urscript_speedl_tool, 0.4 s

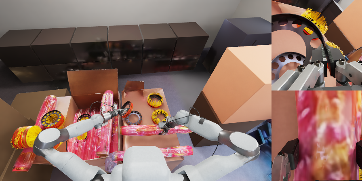R 200 1064 457, -44 90 9, -7 -13 99, 68. L -57 978 619, 79 32 53, 57 -70 -44, 3. Camera 1901, 1 76 65, 100 -1 0

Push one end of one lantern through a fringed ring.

speedl(in_tool([-0.066, -0.009, -0.054, -0.03, 0.02, 0.07]), a=5) # right
rq_move(184) # right
speedl(in_tool([-0.059, 0.054, -0.216, -0.35, 0.45, -0.86]), a=5) # left
rq_move(255) # left
